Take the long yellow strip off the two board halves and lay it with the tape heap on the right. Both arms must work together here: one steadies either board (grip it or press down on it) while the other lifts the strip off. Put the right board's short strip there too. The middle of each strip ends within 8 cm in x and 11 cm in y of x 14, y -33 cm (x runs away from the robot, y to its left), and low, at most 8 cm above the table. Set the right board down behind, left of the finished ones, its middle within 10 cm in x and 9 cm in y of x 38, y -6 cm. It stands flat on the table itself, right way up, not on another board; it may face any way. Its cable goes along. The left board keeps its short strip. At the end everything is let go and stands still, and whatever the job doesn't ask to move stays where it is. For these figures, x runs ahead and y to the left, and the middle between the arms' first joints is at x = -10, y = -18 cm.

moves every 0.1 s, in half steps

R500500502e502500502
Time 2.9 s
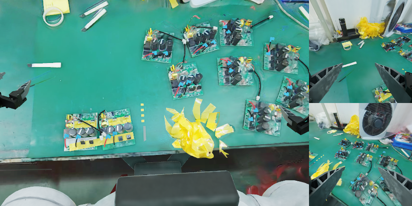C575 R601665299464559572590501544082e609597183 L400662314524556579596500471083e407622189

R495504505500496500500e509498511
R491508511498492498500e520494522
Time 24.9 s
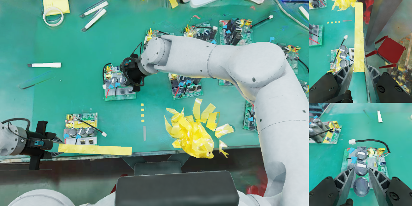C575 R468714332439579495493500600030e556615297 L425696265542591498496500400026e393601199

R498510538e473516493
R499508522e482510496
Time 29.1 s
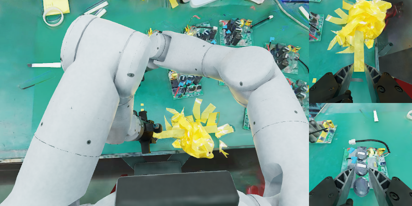C575 R468715335438579496494501600030e553617296 L502716279544590503511498401026e484581291

L497510506505500505500e530506487
L498506504e517504492
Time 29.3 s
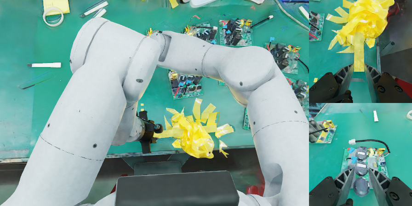C575 R468715335438579496494501600030e553617296 L502717280543590504511499401026e487581290

L498504502e506502497
hold
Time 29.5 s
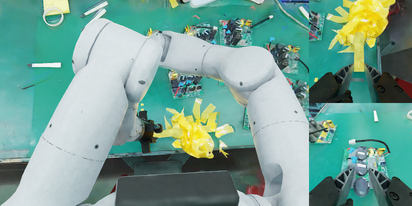C575 R468715335438579496494501600030e553617296 L502717280542590504511499401026e487582290

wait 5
R500502500 L504510500502500502500
R500504500 L506520501
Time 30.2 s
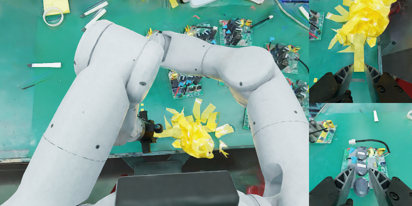C575 R468715335438579496494500600030e553617296 L503719280542591505511500401026e487583290

R500506500 L508522499e468520514
R500504500502500500529 L502516500500500500520e454514519
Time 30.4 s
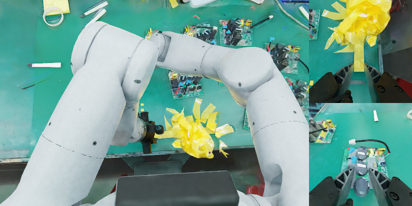C575 R468715336438579496494500600032e553617296 L503721280541591504510500400029e485585291

R500502500502500498529 L504508502500498498520
R502502498500500498523 L502500500500498500512
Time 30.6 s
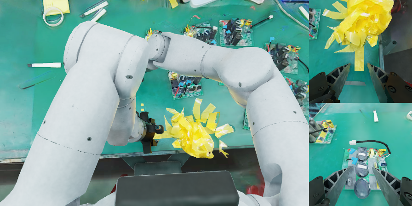C575 R468715335438578497494500600055e553617296 L503722280542591505511500401044e482585292

R504502500500500498505 L502494498e460496511
R508490501 L496484500e448486516
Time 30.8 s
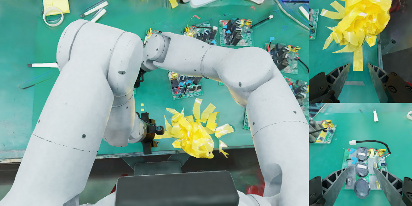C575 R468715335438579496494500600057e553617296 L503721279541591504510500401044e479585293

R512478501 L493474505
R513470506 L491472505
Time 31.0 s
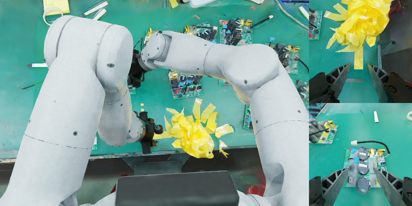C575 R469713335439579496494500600057e555615297 L502718280541591505511500401044e475582294

R511470505 L492472503e463474506
R509470505 L492470501e457474507
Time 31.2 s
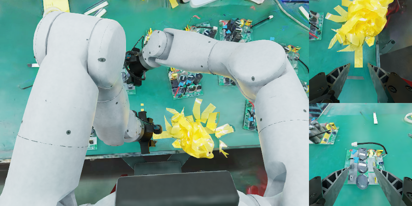C575 R470710335439579496494500600057e557613298 L501716279541591504510500401044e473580294

R510470503 L494470503
R507478505 L496478504
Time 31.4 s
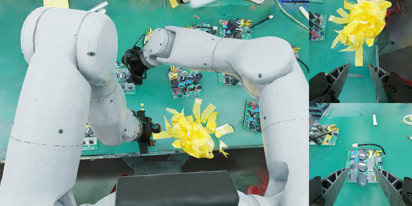C575 R471708335439579496494500600057e559611299 L500714279541591505511500401044e471578294

R504490504 L498490504
R502496502 L500496502e486498502
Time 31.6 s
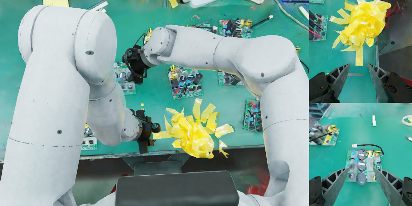C575 R471707335439579497494500600057e559610299 L500713280541591505511500401044e470577294

Le488500503
hold
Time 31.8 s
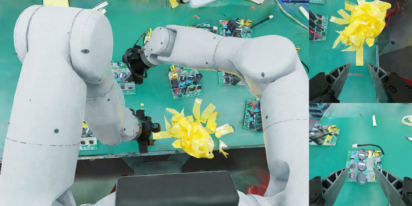C575 R471707335439579496494500600057e560610299 L500713280541591505511500401044e469577295

hold
hold
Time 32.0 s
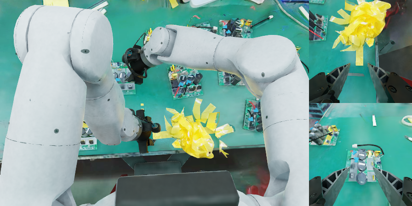C575 R471707335439579496494500600057e560610299 L500713280541591505511500401044e469577295

hold
hold
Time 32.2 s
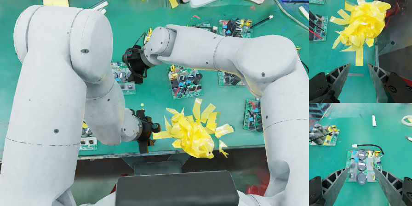C575 R471707336439579497494500600057e560610299 L500712280542591505511500401044e469577295

hold
hold
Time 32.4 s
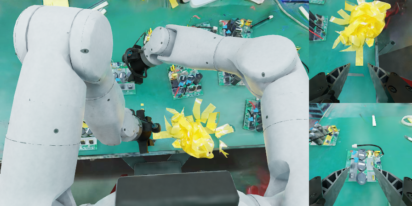C575 R471707336439579497494500600057e560610299 L500712280542591505511500401044e469577295

hold
hold
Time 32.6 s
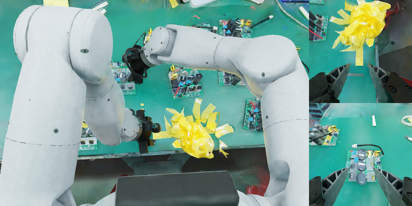C575 R471707336439579497494500600057e560610299 L500712280542591505511500401044e469577295

hold
hold
